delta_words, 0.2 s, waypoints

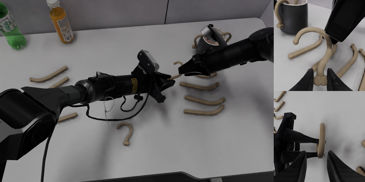R 145 593 401, -77 64 8, 63 73 27, 26. L 99 637 392, 85 40 35, 43 -14 -89, 17. Camera 714, 0 87 49, 100 0 0

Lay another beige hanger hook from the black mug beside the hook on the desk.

R right 42 up 20 away 60 tipaway 25 ccw 24 tipright 19 L left 76 down 16 near 45 tipnear 17 ccw 27 tipleft 17 close 17
